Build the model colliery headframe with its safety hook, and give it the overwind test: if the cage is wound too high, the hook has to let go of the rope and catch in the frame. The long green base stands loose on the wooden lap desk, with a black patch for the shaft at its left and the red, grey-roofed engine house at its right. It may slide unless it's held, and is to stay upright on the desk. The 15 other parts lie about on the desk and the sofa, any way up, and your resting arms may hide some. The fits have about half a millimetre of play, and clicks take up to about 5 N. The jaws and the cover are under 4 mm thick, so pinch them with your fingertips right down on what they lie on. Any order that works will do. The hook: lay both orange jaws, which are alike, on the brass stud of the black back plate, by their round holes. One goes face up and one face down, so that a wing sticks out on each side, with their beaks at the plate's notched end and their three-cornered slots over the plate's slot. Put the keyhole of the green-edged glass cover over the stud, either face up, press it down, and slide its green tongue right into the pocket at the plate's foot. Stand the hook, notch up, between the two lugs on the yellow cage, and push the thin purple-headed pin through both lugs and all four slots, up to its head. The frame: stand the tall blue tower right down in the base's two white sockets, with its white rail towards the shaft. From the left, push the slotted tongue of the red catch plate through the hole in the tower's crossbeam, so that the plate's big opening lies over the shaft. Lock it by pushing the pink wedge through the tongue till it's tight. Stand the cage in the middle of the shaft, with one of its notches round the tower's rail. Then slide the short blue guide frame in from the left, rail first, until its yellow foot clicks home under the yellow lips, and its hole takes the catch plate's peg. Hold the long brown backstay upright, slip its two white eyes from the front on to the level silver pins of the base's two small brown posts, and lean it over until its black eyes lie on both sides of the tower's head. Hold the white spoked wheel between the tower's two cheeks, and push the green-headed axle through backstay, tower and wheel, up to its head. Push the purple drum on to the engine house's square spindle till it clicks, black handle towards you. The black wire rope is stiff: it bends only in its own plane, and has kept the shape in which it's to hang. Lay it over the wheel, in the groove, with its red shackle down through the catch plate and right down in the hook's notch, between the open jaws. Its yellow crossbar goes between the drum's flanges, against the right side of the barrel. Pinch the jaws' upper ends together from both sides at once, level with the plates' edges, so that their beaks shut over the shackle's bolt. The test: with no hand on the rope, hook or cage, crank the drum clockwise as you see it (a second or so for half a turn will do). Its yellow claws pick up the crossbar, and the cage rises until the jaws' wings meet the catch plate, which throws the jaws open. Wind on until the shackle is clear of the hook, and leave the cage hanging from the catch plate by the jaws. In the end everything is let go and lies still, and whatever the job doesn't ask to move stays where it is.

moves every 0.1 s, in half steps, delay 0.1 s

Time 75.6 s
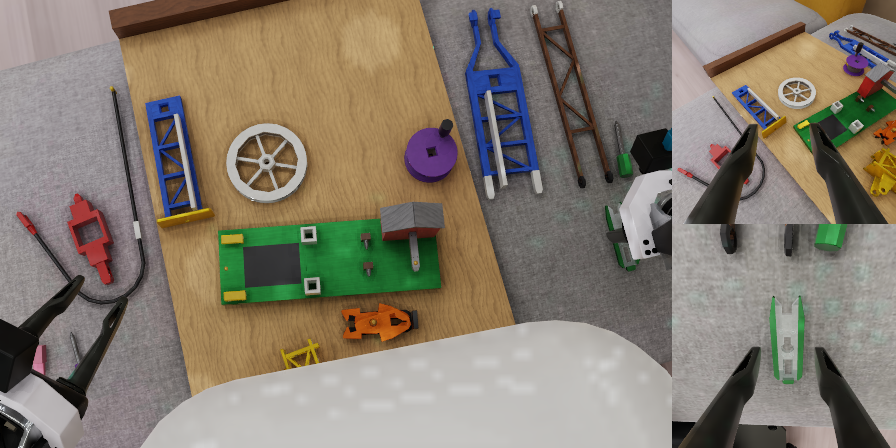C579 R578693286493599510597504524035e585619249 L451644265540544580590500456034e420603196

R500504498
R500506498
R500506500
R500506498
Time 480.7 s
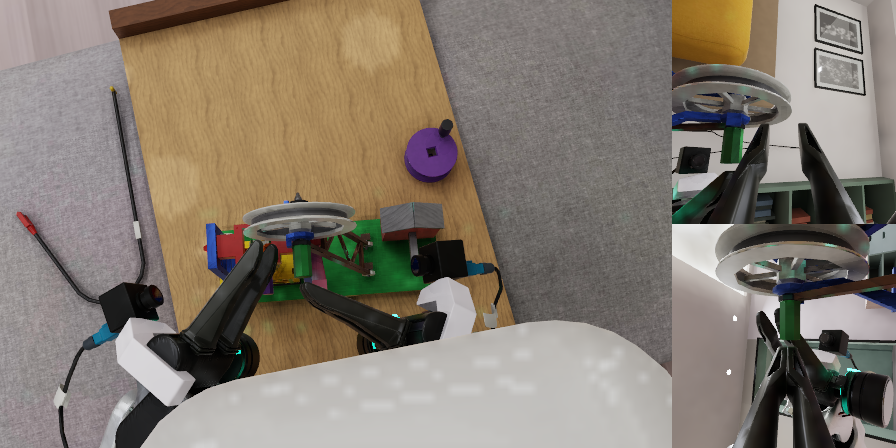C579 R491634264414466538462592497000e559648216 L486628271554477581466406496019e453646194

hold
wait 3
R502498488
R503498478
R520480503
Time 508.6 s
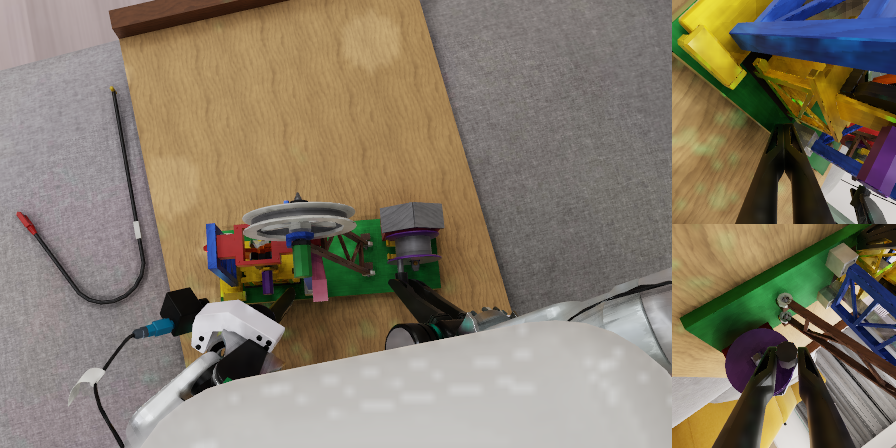C579 R514675272450562561419442493017e570621258 L486687269537570561536428560000e446642210

L501504496
L501504496
L501504496
L501504496
L501504496
R505494493 L501504496
R512486486 L501504496
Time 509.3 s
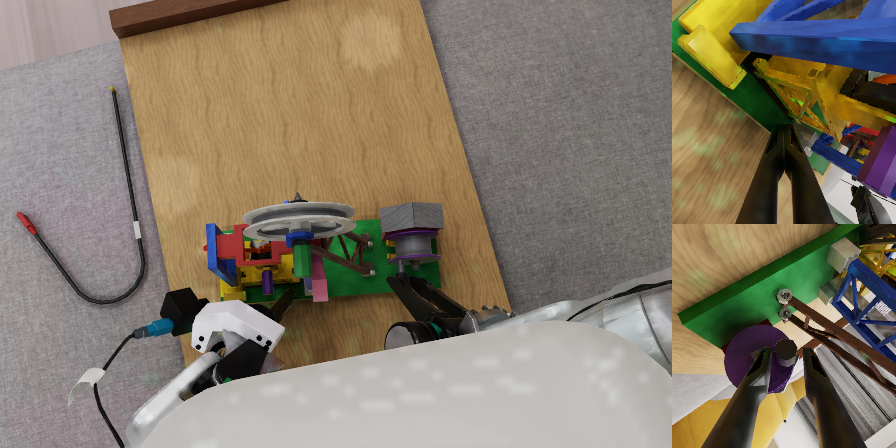C579 R514675272451562561419442493020e571621258 L486687269537570561536428560000e446642210

R518480476500502502500 L501504496
R519476470499504506500 L501504496
R506488471496512512500 L501504496
R494502475493520517500 L501504496
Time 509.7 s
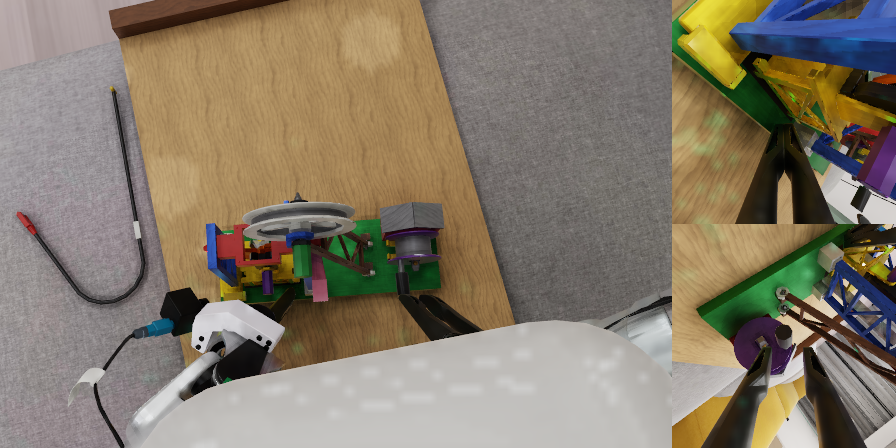C579 R517671267451561562421439496020e574621257 L486687269537570561536428560000e446642210

R491504482494514515500 L501504496
R490508488494514515500 L501504496
R483512491493520519500 L501504496
R485510492494516515500 L501504496
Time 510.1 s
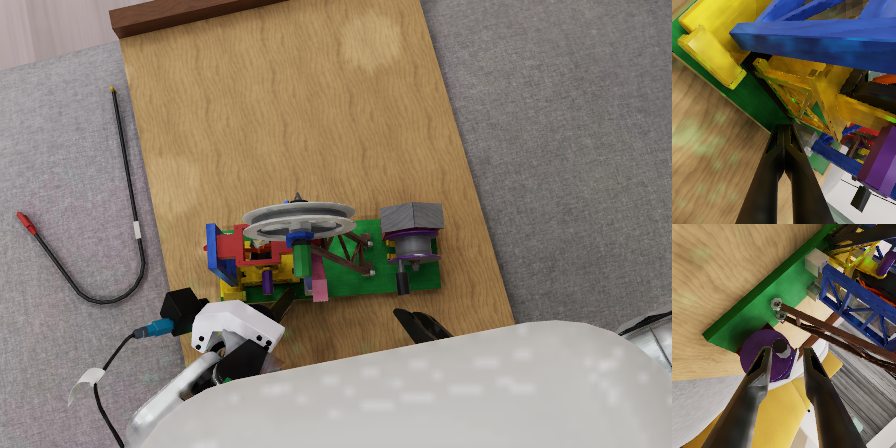C579 R514672263451557566429430509020e573625254 L486687269537570561536428560000e446642210

R484512496494514515480 L501504496
R484514502493518517480 L501504496
R484514502494518515492 L501504496
R486512502494516515500 L501504496
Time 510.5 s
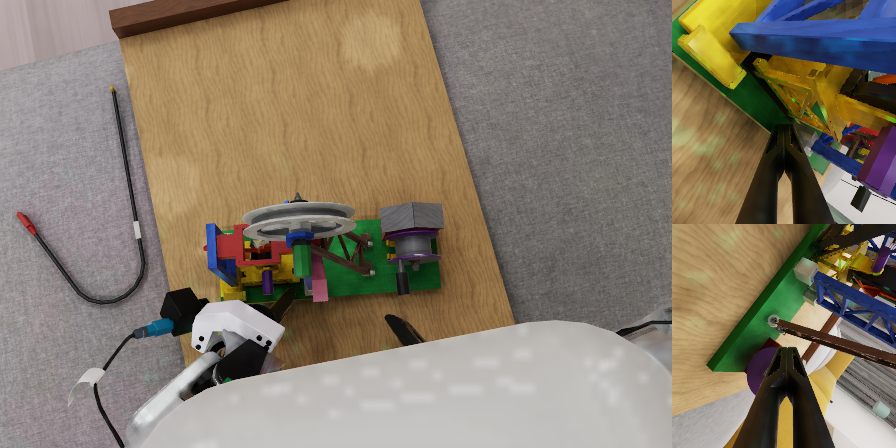C579 R511675262452555569440423520000e570630252 L486687269537570561536428560000e446642210

R487512504494514515500 L501504496
R489512504494514513500 L501504496
R489510504494512511500 L501504496
R493506507496512512500 L501504496
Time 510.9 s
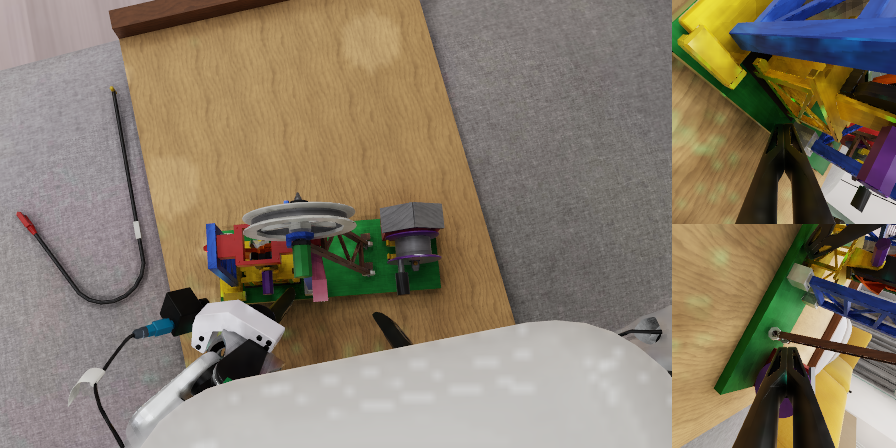C579 R508677263454553571451418529000e567634250 L486687269537570561536428560000e446642210

R497506510497512510500 L501504496
R497506510497510510500 L501504496
R497504510497508510500 L501504496
R499504510497508508500 L501504496
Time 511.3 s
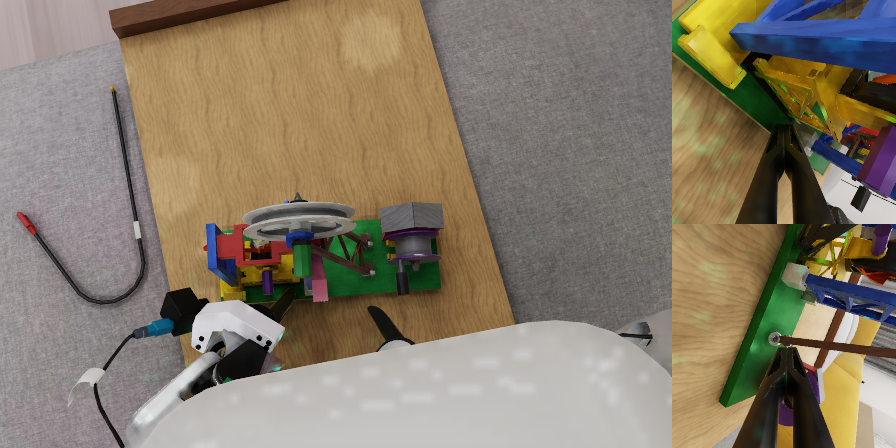C579 R507678265455552573459416535000e566635249 L486687269537570561536428560000e446642210

R499502508497508506500 L501504496
R499502506497506506500 L501504496
R499502508499506506500 L501504496
R501502508499506504500 L501504496
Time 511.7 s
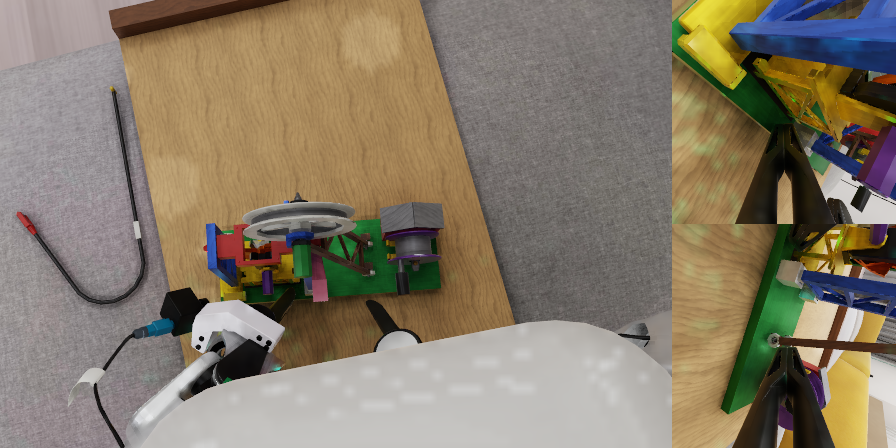C579 R507679266456551574465415538000e566636248 L486687269537570561536428560000e446642210

R499502506497504504500 L501504496
R499502506497504504500 L501504496
R501500506499504504500 L501504496
R501500506499504504500 L501504496
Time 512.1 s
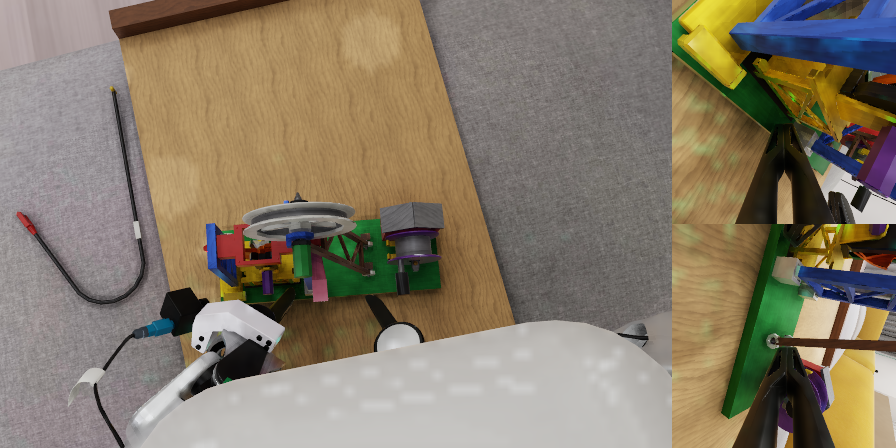C579 R507679267457551575468414540000e565636248 L486687269537570561536428560000e446642210

R501502506499504504500 L501504496
R501502506497504504500 L501504496
R501500506497504504500 L501504496
R501500506499504504500 L501504496
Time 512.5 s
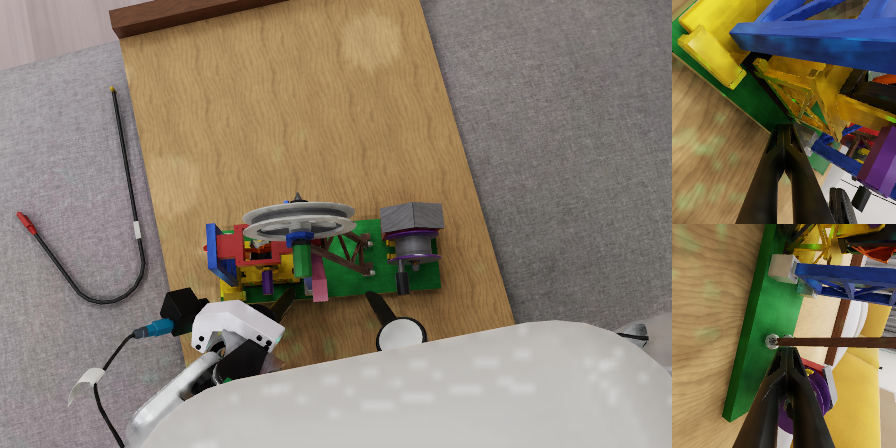C579 R507679268457551575472414542000e565636248 L486687269537570561536428560000e446642210

R501502506499504504500 L501504496
R501502506499504504500 L501504496
R501500506 L501504496
L501504496
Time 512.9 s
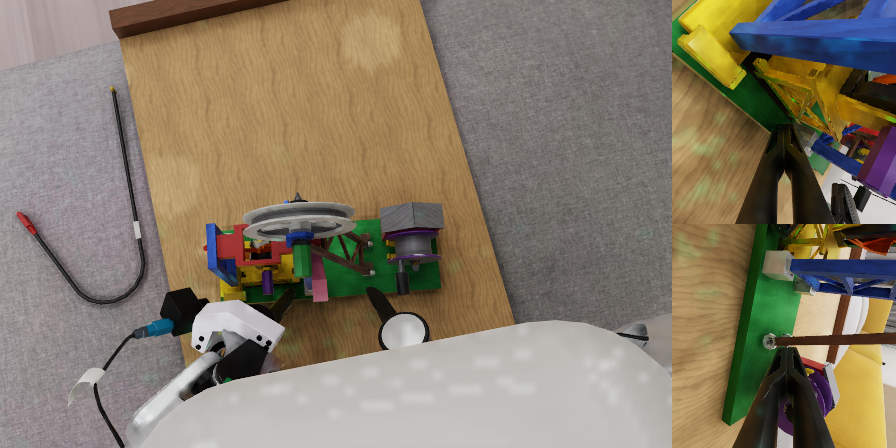C579 R507679269458550576475413543000e565636248 L486687269537570561536428560000e446642210

L501504496
L501504496
L501504496
L501504496
L501504496
L501504496
L501504496
R500502502 L501504496
R497502504 L501504496
R497502504 L501504496
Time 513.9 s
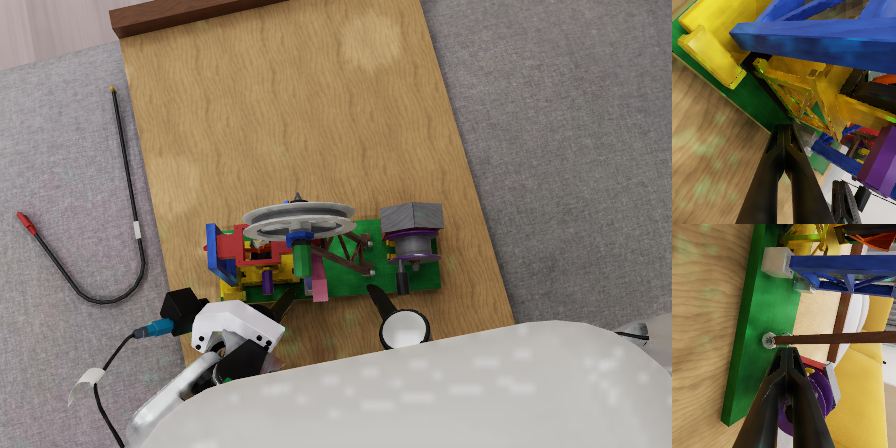C579 R507680270458550576475413543000e565636248 L486687269537570561536428560000e446642210

R497502504 L501504496
L501504496
R498500502 L501504496
R497500504 L501504496
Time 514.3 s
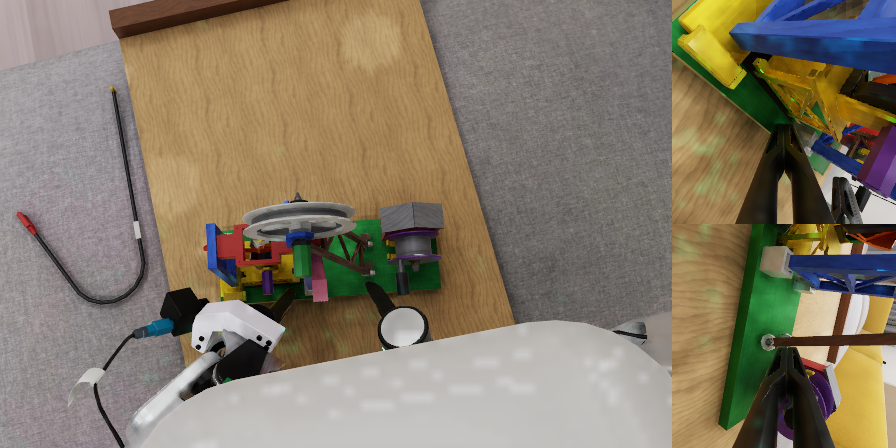C579 R507680271458550576475413543000e565636248 L486687269537570561536428560000e446642210

R497502504 L501504496
R497502504 L501504496
R497502504 L501504496
R497502506 L501504496
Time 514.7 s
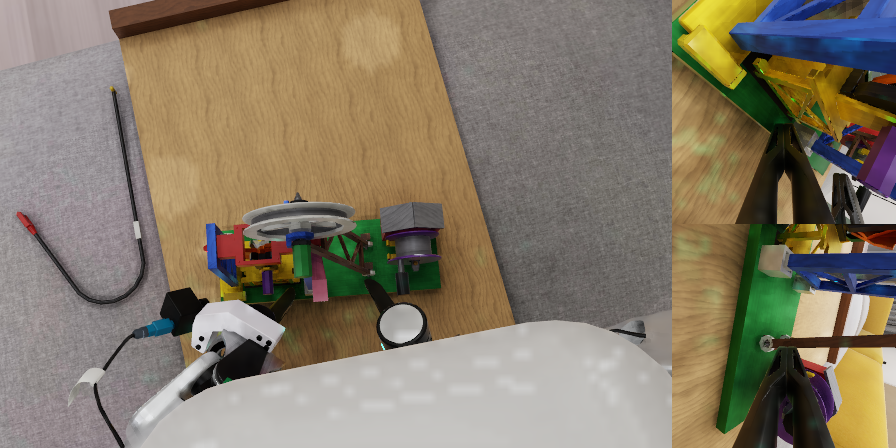C579 R506680271458550576475413543000e565636248 L486687269537570561536428560000e446642210

R495502505 L501504496
R495500503 L501504496
R498500502 L501504496
R499500504 L501504496
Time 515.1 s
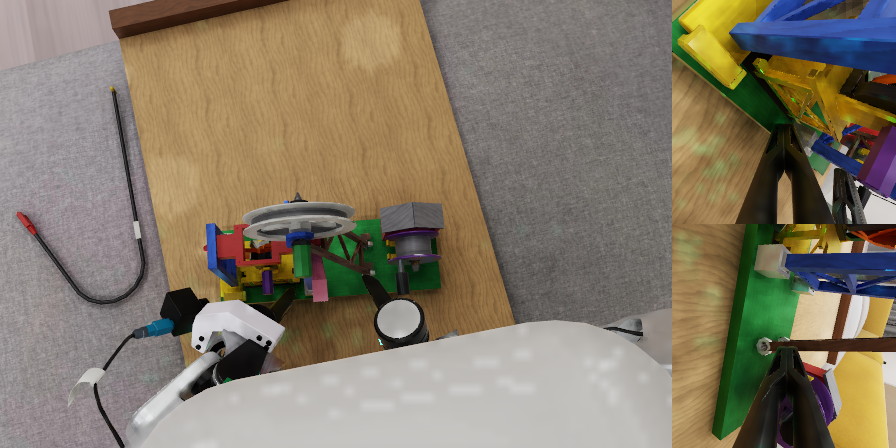C579 R506680272458550576475413543000e564636248 L486687269537570561536428560000e446642210

R499500504 L501504496
L501504496
R499500504 L501504496
R499500506 L501504496
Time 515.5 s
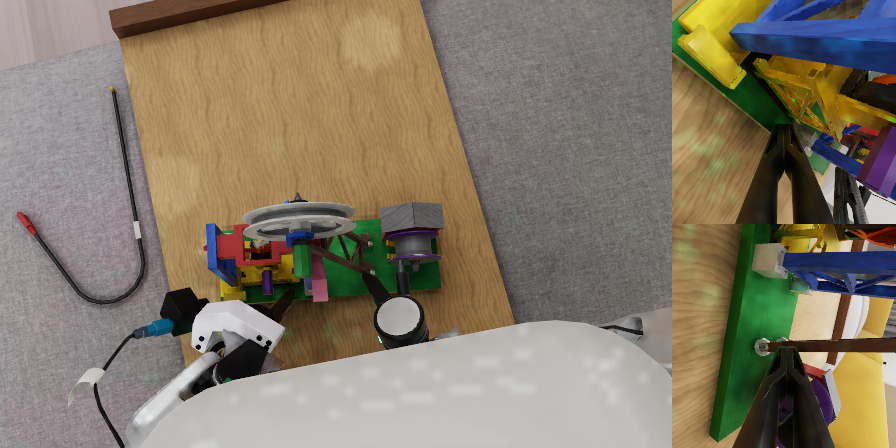C579 R506680273458550576476413543000e564636249 L486687269537570561536428560000e446642210

R499500504 L501504496
R499502504 L501504496
R499500506 L501504496
R500500500 L501504496
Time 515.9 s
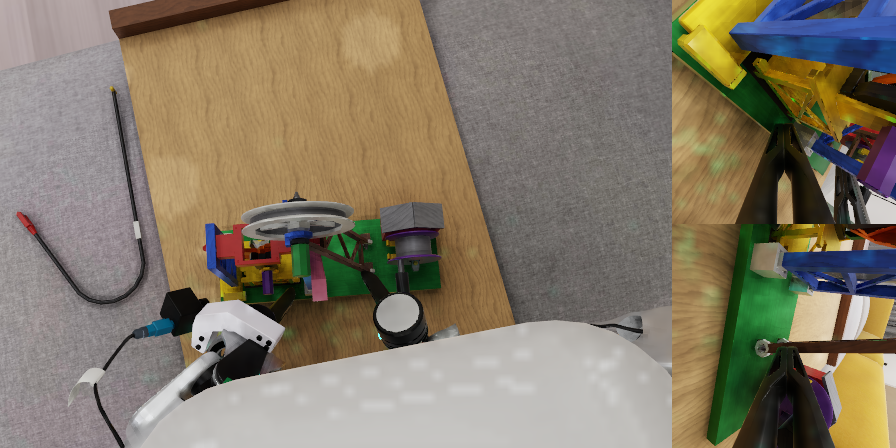C579 R506681273458550575475413544000e564636249 L486687269537570561536428560000e446642210

L501504496
L501504496
L501504496
L501504496
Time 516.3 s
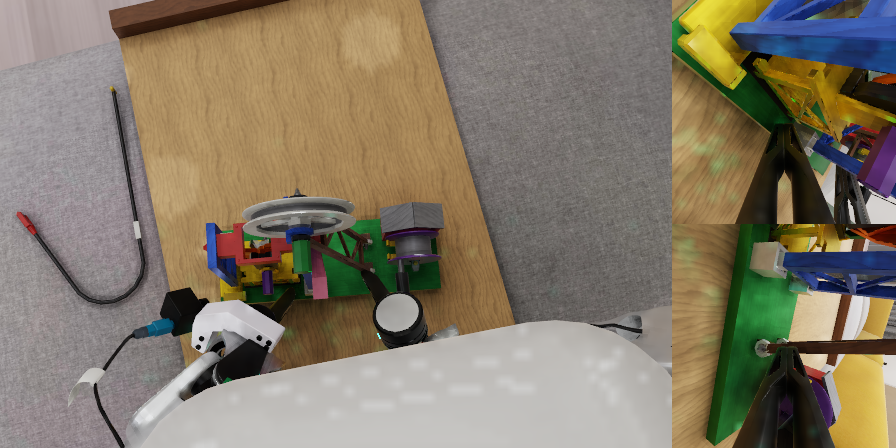C579 R506681274458550576475413543000e564636249 L486687269537570561536428560000e445642210

L501504496
L501504496
L501504496
R501498490 L495494491
R505496479 L492484485
R505498481 L494484489
R506494485495500503500 L487490490499502504516
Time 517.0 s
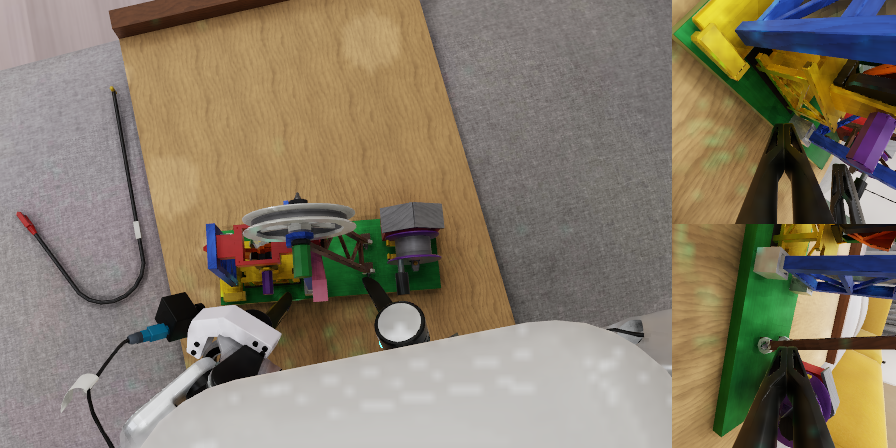C579 R506680271458549576476413543000e565636248 L486685267537570561536429560000e444641209

R508490485493500509500 L479490489499502508516
R509490483493502509500 L475488488499500510512
R509488483493502509500 L478488487499498510500
R506492489495500505500 L487494492
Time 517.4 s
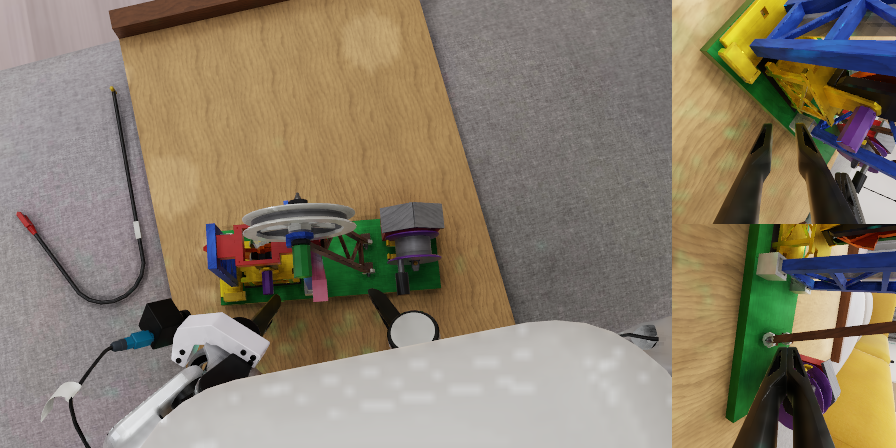C579 R507678268456550574481414547000e567636248 L482683265533573560540431560015e441640207

R505494495495500505500 L484500496499500506500
R505492493493502509500 L475502494500500512500
R507490491492502511500 L471502494500500516500
R507490491492502511500 L471504492500500514500
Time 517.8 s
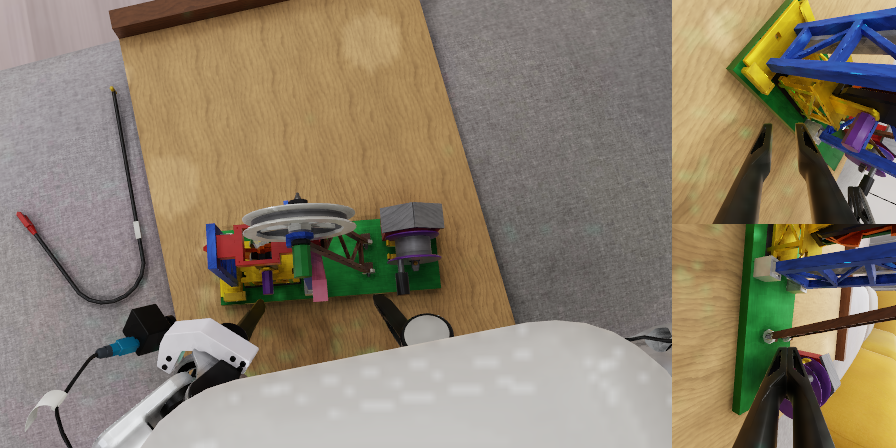C579 R508676267454551573487415551000e570635247 L477683264528575560545434561015e439638206

R507488493492502511500 L471504494500500514500
R505492495493502507500 L479504495498500512500
R507492495493502507500 L480506497498500512500
R509490495492502511500 L476508500500500514500
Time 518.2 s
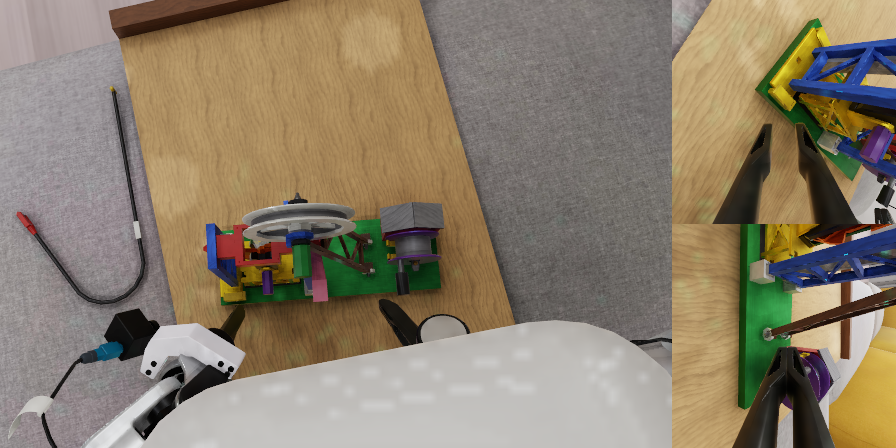C579 R510673265451551571494417555000e572634246 L472683263520577560551439561015e436637205

R511492496492502511500 L469510501500500516500e488488512
R511492496492502511500 L469510501500500514500e488486512
R509490495492502511500 L471508504500500514500
R507492497493502507500 L479506503500500512500
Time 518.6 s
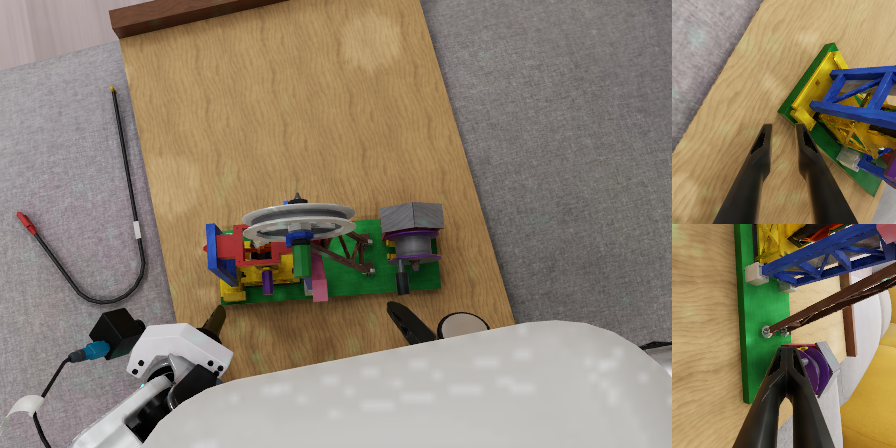C579 R511671264448550569501420559000e575632246 L466685263512579560557445561015e435635207

R509494497493502507500 L479504505500500512500
R512494500492502511500 L473504506500500514500
R514494500492502511500 L471504506500500514500
R514492500492502511500e523494483 L471506506498500514500
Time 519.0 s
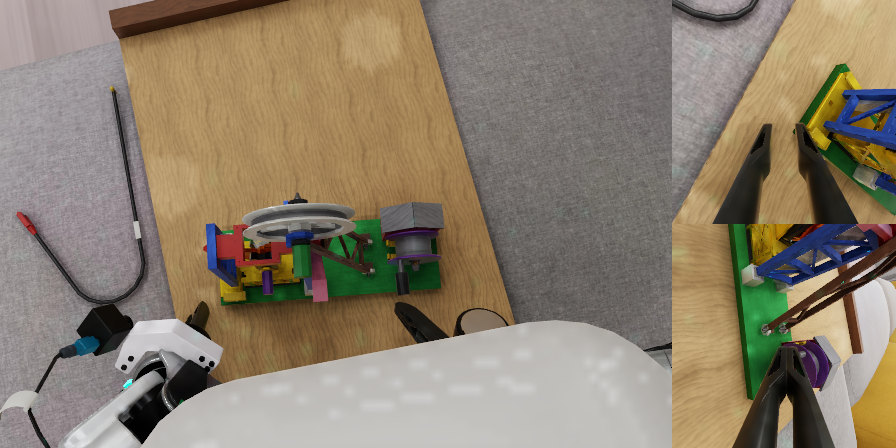C579 R513670264446550567508423563000e578631245 L461686264505580560561450561015e434634208

R514492500492502511500e523496479 L471506508498500516500
R512496498493502507500 L477504507500500512500e494490515
R512496498493502507500 L477502507500500512500e493488517
R512494500493502509500 L473502508500500514500
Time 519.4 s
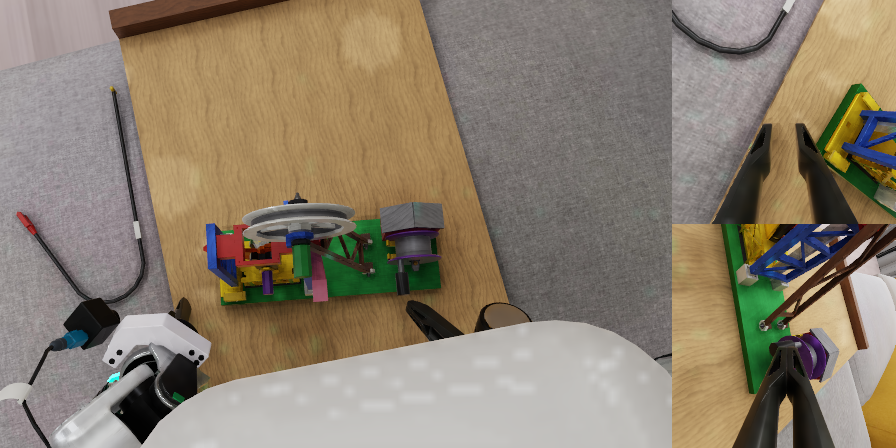C579 R516668264443549566514427567000e582629242 L456687265497581559566457562015e433633210

R514494500492502511500 L471504508500500514500
R514492500492502511500 L471504508500500514500
R514492500493502509500e519492481 L471502508498500514500
R512494500495502509500e515496480 L477502507498500512500
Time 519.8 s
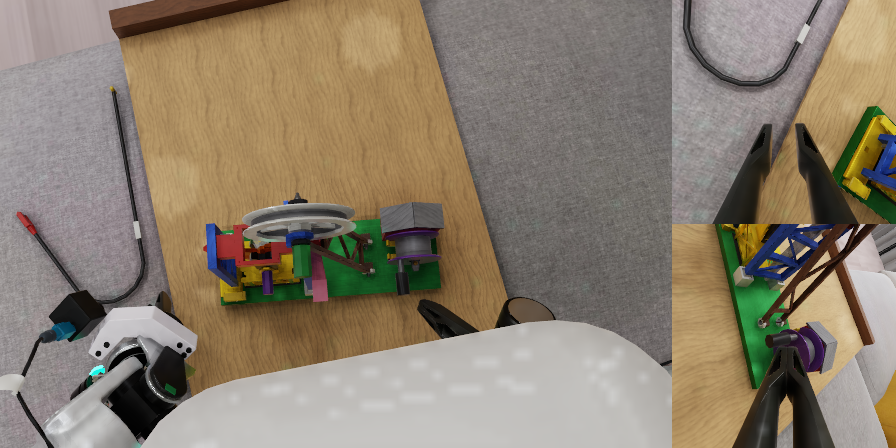C579 R518667264440548564521432570000e585627241 L450688267489580559570464562015e432631211

R512498498493502509500 L477502507500498514500
R514494500493502509500 L474504508500500514500
R514492502492502511500 L473504508500500514500e497490518
R514492500492502511500 L473502508500500514500e497488520
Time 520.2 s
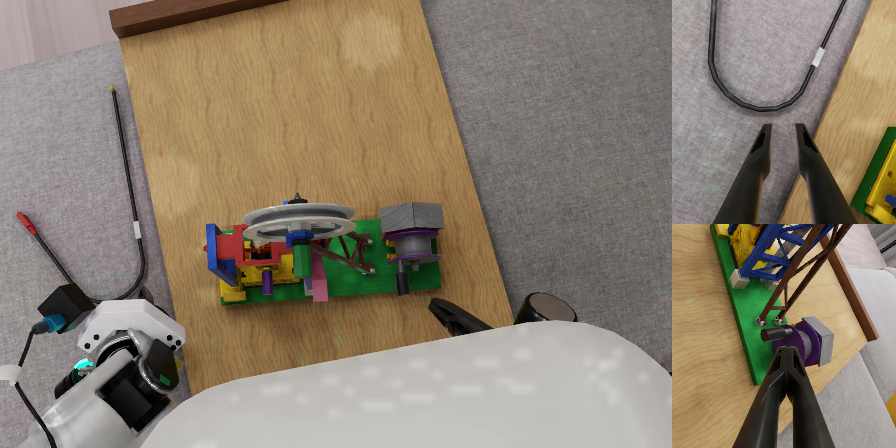C579 R521665265438547563527437573000e588626239 L445688268481579559573471562015e432631213

R514494500493502509500e515492482 L470500510500500514500
R512494500493502507500e513496482 L476502509500500512500
R512496498493502509500 L478504509500500512500
R512494500492502511500 L476504509498500512500
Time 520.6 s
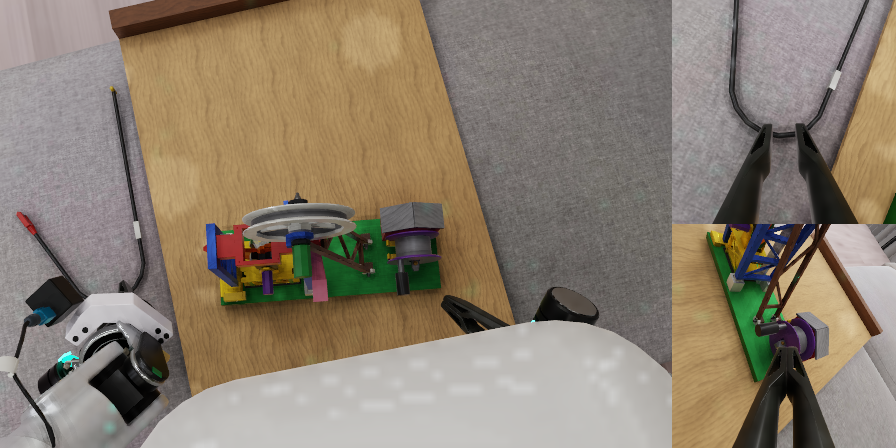C579 R523664265435545562532443576000e590624236 L439689270473577559575478563015e432630215

R516494502492504511500 L473502508498500514500
R516494502492502511500 L473502508500500514500
R514494502493502509500 L473504508500500514500
R512496502493502507500 L479502507500500512500
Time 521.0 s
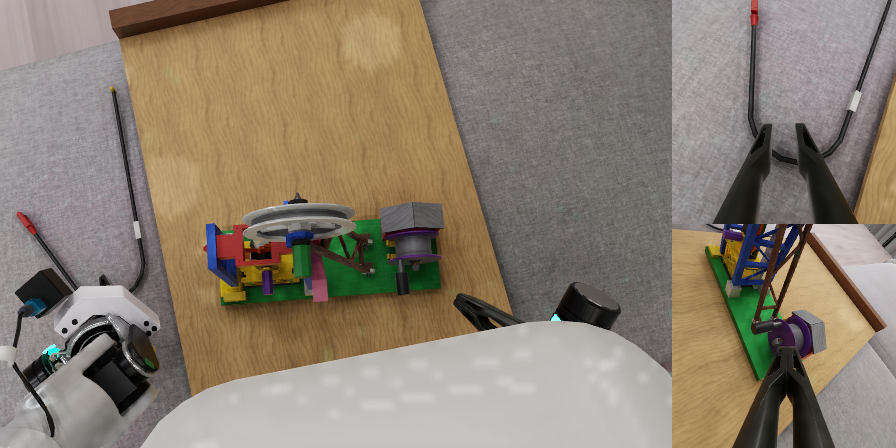C579 R526662265433543560538450578000e592621235 L433689271465574558576486563015e433629217

R510494500493502509500 L479502507500500512500e503494519
R512494502493502509500e508492485 L476504509498500514500e505492521
R514494502492502511500e508492485 L474500512500500514500
R516496500492502511500 L474502508500500514500
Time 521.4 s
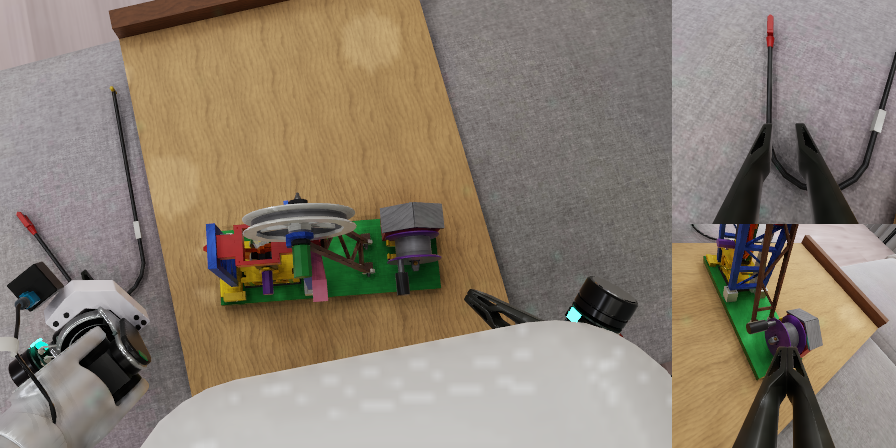C579 R528661266431541560543457579000e594619234 L428690273458570557577494563015e434629220

R516496502493502509500 L473504508500500514500
R512498502493502507500 L479502507499500510500
R516496504490502511500 L491500505
R519492507487502516500
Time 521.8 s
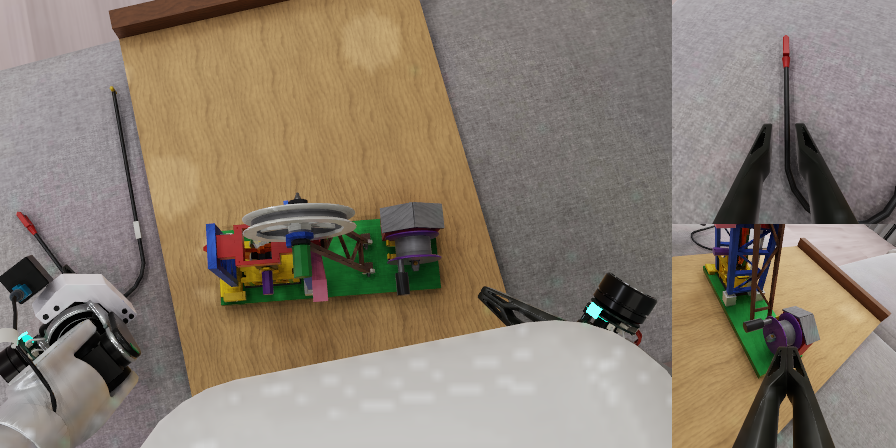C579 R531660266429539559547465581000e595617233 L423690274452567557577501564015e435629222

R521492507490502515500
R517494507492502513500
R515496506492502511500
R515496506492502511500
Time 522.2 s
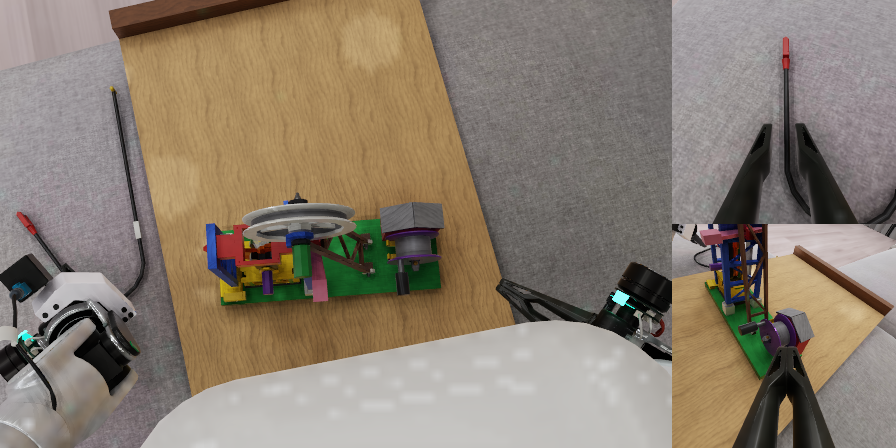C579 R535658268426535557552476582000e596614232 L423690275452567557577501564015e435629222

R513496506492502511500
R512496504493502509500 Le500494510
R512496504493502507500 Le500494510
R512498504495502507500
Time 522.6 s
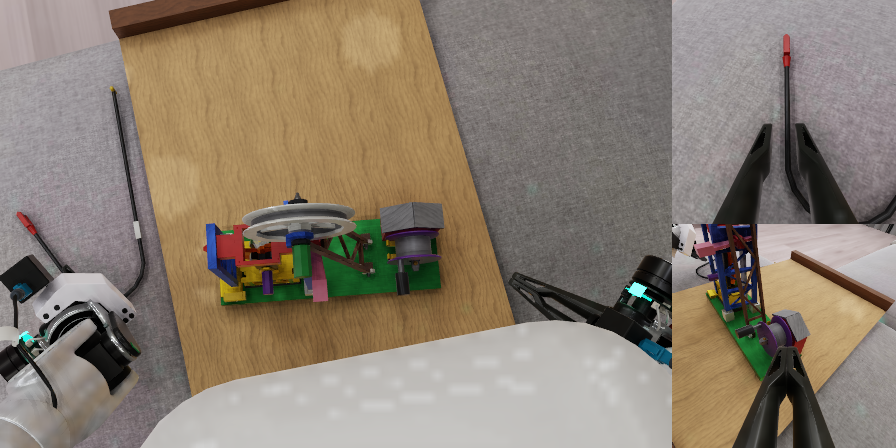C579 R537657269424533556554484582000e597613232 L423690274452567557577501564015e435629223

R508498503495502505500
R508498503495502505500
R508498503495500505500
R508498503495500505500
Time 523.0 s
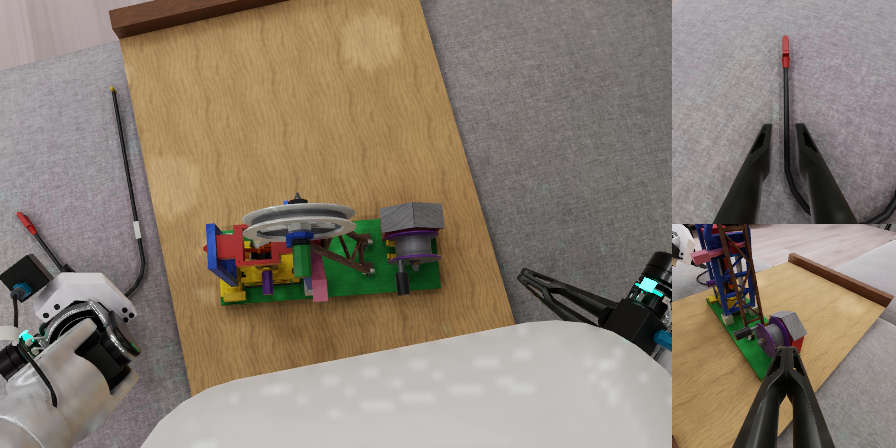C579 R539657270424531556556489582000e597612232 L423690274452567557577501563015e435629223

R506498503497502506500
R506498503
R506498503497500504500
R506498503497500506500
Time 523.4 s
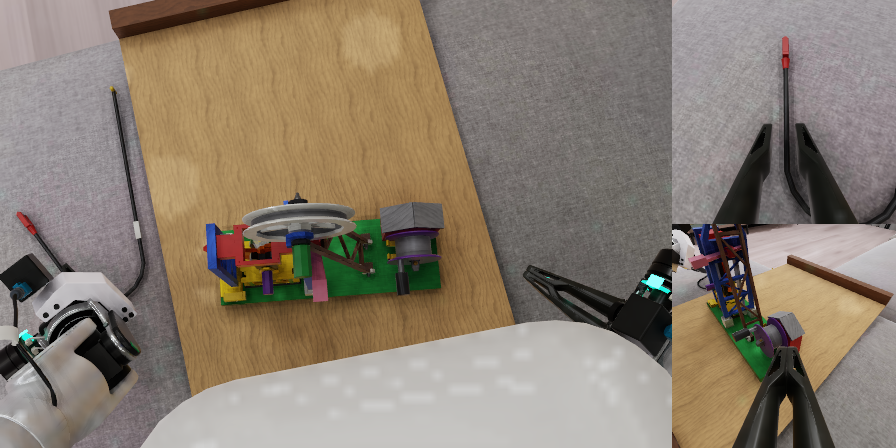C579 R540656270423530556557492582000e597611232 L423690275452567557577501563015e435629223

R504498503497502506500
R504498501
R504498501497500504500
R506498503495500503500
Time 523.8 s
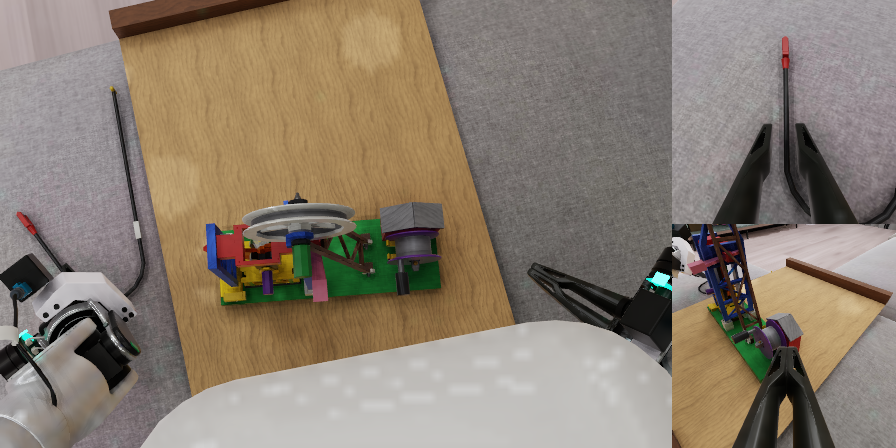C579 R541656271422529556558495582000e597611232 L423690275452567557577501563015e435629223

R506498503495502503500
R506498503
R504498503497500504500
R504498503497500506500
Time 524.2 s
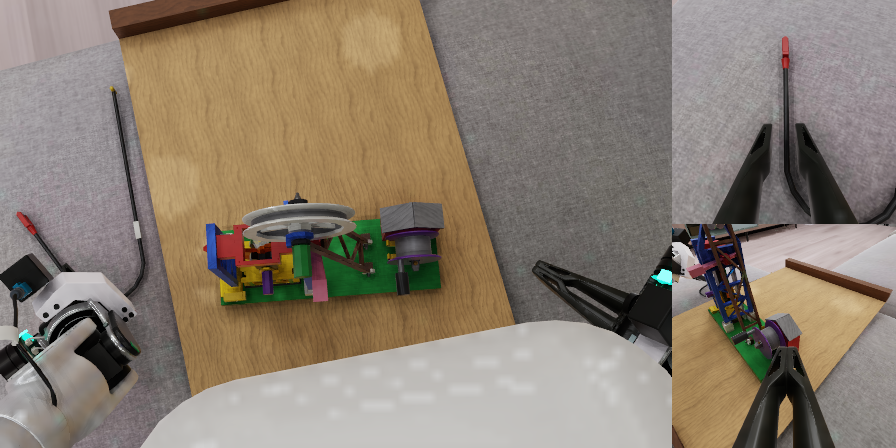C579 R542656271422528556558498581000e597610232 L423690275452567557577501563015e435629223

R504498501
hold
hold
hold
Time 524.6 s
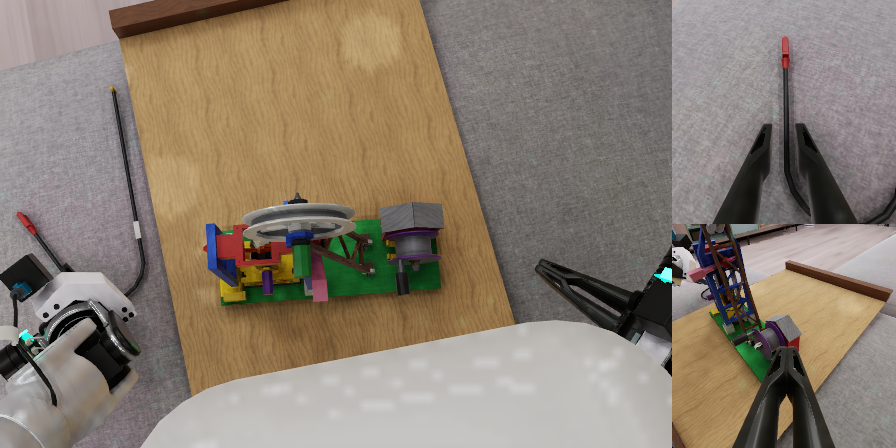C579 R542655271422527556558500581000e597610232 L423690275452567557577501563015e435629223

hold
L500502500
L500504502
L500506502
L498506502
L498504500
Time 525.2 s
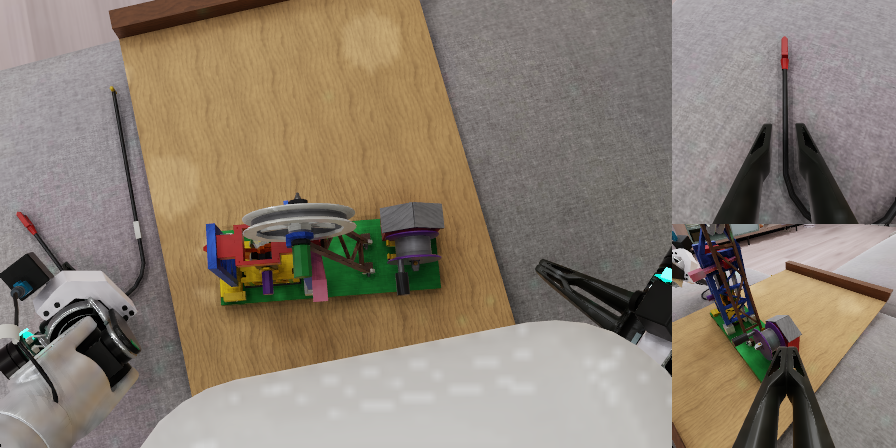C579 R542655271422527556558500581000e597610232 L423691275452567557577501564015e436629224

L500504500
L500506502
L498506502
L498506502
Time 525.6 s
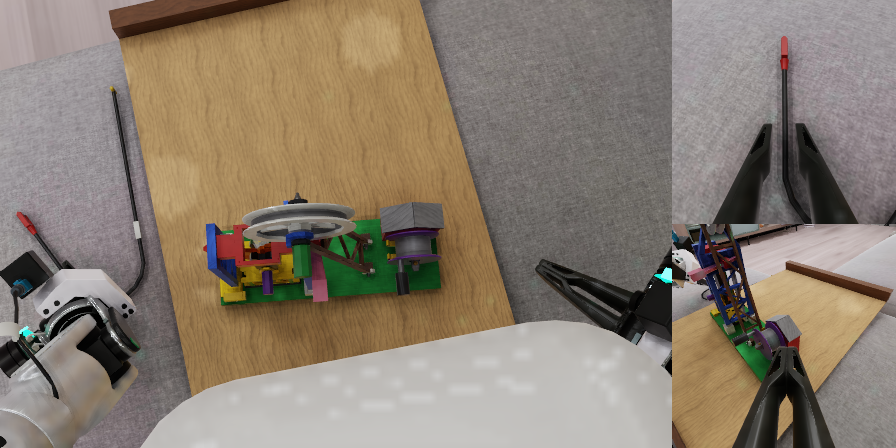C579 R542655271422527556558500581000e597610232 L422691276452567557577501564015e437630224

L500504500
L500506500
L498506500
L498506500
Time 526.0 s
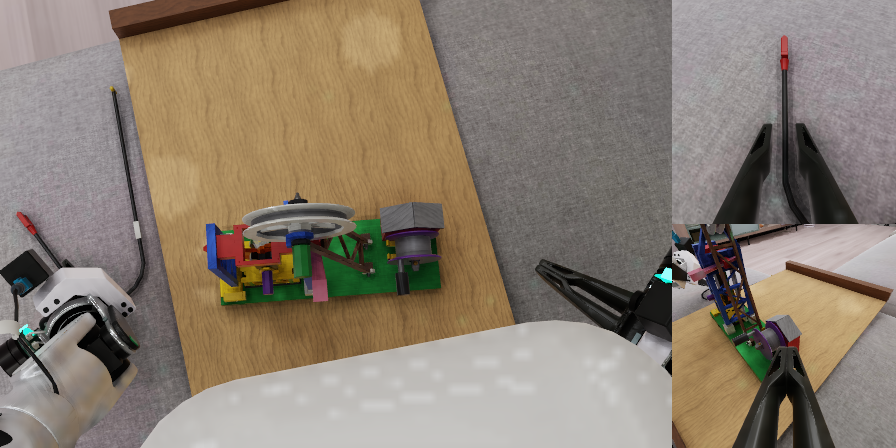C579 R542655271422527556558500581000e597610232 L422692276452567557577501564015e438630224

L498506502
L500504500
L500504500
L498506500
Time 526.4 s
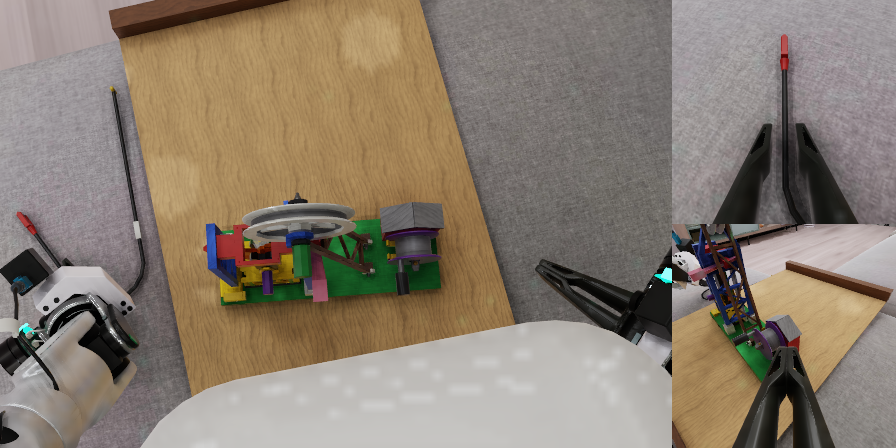C579 R542655271422527556558500581000e597610232 L422693276452567557577501564015e439631225

L498506502
L500506502
L500504500
L500504500
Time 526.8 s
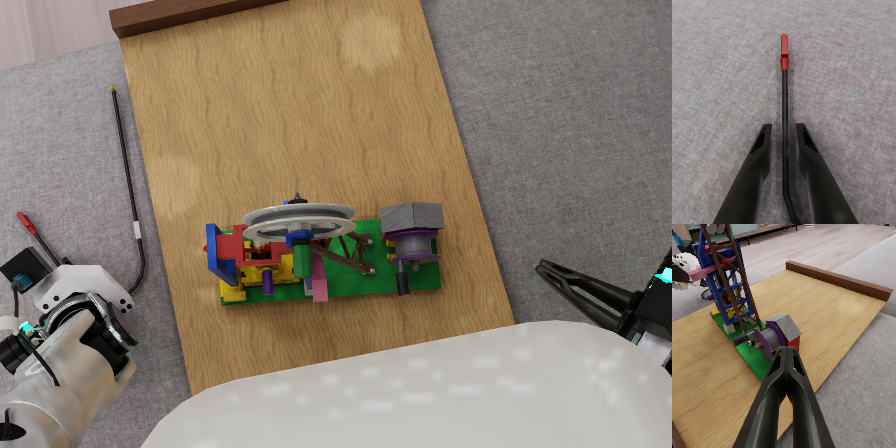C579 R542655271422527556558500581000e597610232 L421694277452567557577501564015e440631226

L498506500
L498506502
L498506502
L500504500
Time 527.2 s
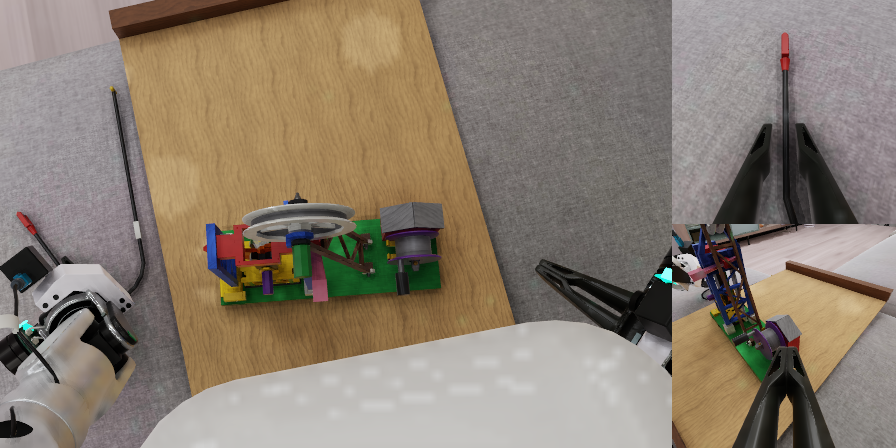C579 R542655271422527556558500581000e597610232 L421695277452567557577501564015e441632226

L500502498500502500485
L500502498500502500485
L498502498500500500494
hold
